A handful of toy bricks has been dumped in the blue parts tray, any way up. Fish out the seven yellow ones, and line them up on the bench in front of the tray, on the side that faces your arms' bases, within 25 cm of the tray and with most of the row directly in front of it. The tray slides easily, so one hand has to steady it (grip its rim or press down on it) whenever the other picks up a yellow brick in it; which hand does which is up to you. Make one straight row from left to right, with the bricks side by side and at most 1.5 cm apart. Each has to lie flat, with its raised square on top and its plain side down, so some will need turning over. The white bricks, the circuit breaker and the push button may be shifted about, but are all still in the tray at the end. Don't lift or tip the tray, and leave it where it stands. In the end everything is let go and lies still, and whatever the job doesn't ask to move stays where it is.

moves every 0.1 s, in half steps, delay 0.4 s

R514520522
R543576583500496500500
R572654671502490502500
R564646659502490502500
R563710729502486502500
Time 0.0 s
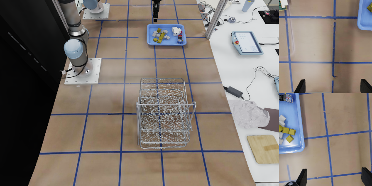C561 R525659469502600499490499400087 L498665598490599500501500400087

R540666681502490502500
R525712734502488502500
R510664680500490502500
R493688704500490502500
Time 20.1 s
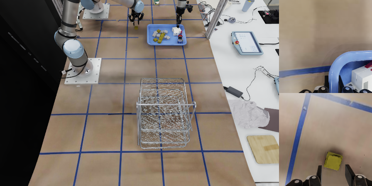C561 R491738561498600497595503530042 L586745560499597474499474403016

hold
hold
R510502492500498500500
R538498471500492500500
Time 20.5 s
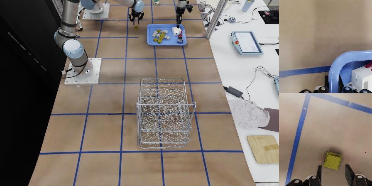C561 R491738561498600497596502529042 L586745560499597474499474403016

R579492443500484502500
R623484406500476502500
R658478372500468504500
R680474342502462504500
R686472321502460504500
R642480358502468504500
R628480358502470502500
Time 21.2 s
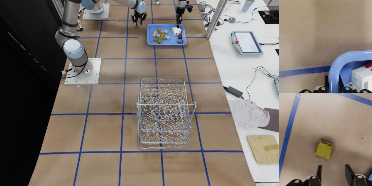C561 R500736555498600497594503535042 L586745560499597474499474403016

R606484373502474502500
R585488393502480502500
R557492423502486502500
R533496454500490502500
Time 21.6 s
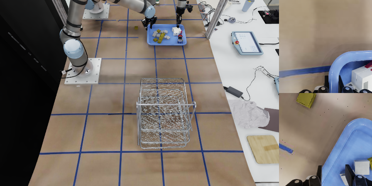C561 R520733536497600498588503548042 L586745560499597474499474403016

R518500476
R508502488
R504502494
R502504496
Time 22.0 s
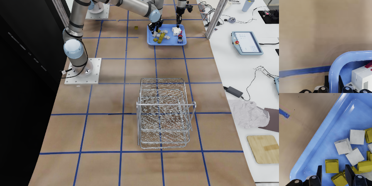C561 R531731524497600498583503555042 L586745560499597474499474403016

R500504498
hold
hold
hold
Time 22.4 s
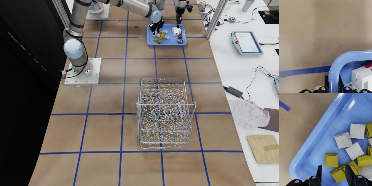C561 R533731521497600498582504557042 L586745560499597474499474403016

hold
hold
hold
R498512502
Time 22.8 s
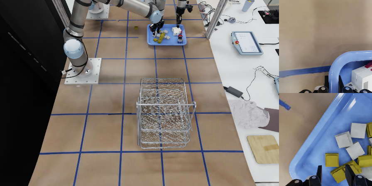C561 R533731521496600498582504558042 L586745560499597474499474403016

R498524500500500498500
R498536500
R496542500
R496546500500500496500
R496548500
R496548500
R496548500
R498546500
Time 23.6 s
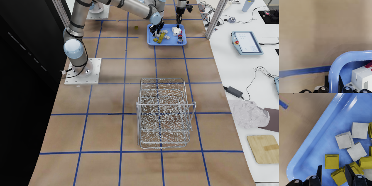C561 R533734521497600498582504558042 L586745560499597474499474403016

R498542500
R498538500
R498536500
R498528500
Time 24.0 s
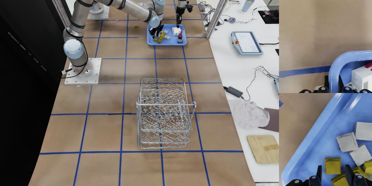C561 R533740521498600498582502557042 L586745560499597474499474403016

R498522500
R498514500
R498510500
R498506500500498500475
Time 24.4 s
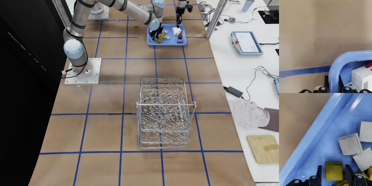C561 R533745521498600498582502557042 L586745560499597474499474403016

R498506500500498500475
R498504500500498500475
hold
R498502500500500500486
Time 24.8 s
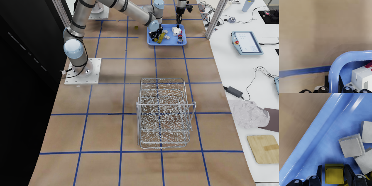C561 R532747521498600498582502557042 L586745560499597474499474403016

R498502500500500500486
R498490500500500500486
R498480500
R498468500500510500490
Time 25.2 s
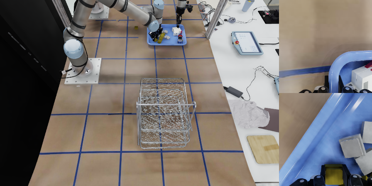C561 R532747521499600498582502558031 L586745560499597474499474403016

R500456500500518500490
R502450500500534498490
R504446502500544498490
R504446502502552498490
R504444502502558498490
R502444502502560498490
R502444500502562498490
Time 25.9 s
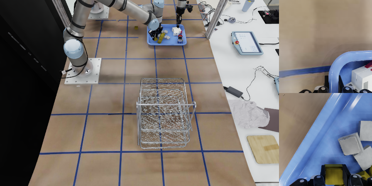C561 R532743520498600498585503552031 L586745560499597474499474403016

R504444500502562496490
R504444500502564496490
R504456500502548496490
R504468500502534498490
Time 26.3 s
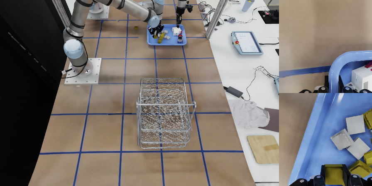C561 R532738521498600499595502531031 L586745560499597474499474403016

R504480500502520498490
R504486500502510498490
R504490500
R504492500
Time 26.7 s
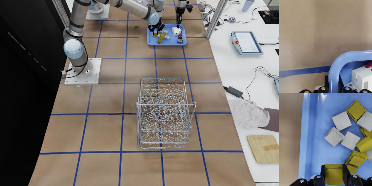C561 R532732521499600499600501507031 L586745560499597474499474403016

R502494500
R500496500
hold
hold
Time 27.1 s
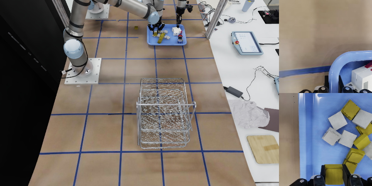C561 R532731521500600500600500501031 L586745560499597474499474403016

hold
hold
hold
R478508522
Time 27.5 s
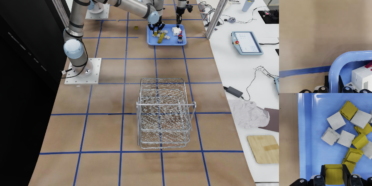C561 R532730521500600500600500501031 L586745560499597474499474403016

R423526579
R348548646
R358544634
R304554663
R282556659
R322546626
R343538600
R397524563
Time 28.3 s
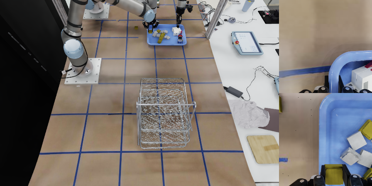C561 R520734533500600500600500501031 L586745560499597474499474403016

R436514537
R464508520
R482504510
R492502504
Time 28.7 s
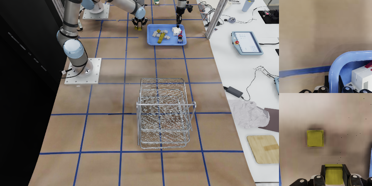C561 R498740550500600500600500501031 L586745560499597474499474403016

R496500502
hold
hold
hold
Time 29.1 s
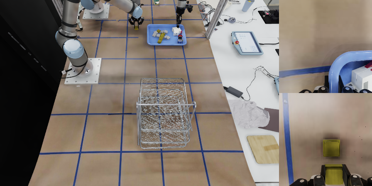C561 R492741553500600500600500501031 L586745560499597474499474403016

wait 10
R500510500498500500490
R500520500494500500490
R500530500494500500490
R498540500494500502490
R496534500
R498528502
R498522502
